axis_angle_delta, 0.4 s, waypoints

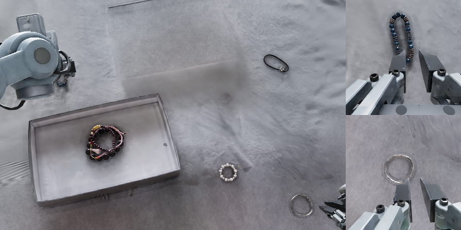R 276 -340 53, 35 25 -90, 57 -82 0, 15. L 591 237 55, 41 9 -91, 21 -98 0, 17. Camera 152 -1 862, 38 -3 -92, -2 -100 2

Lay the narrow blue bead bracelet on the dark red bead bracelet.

right position: 0.1 -0.1 0.0; gripper: 1.5
left position: 2.3 0.7 -2.7; rotation: -0.17 -0.13 -0.98 2.5; gripper: 1.8
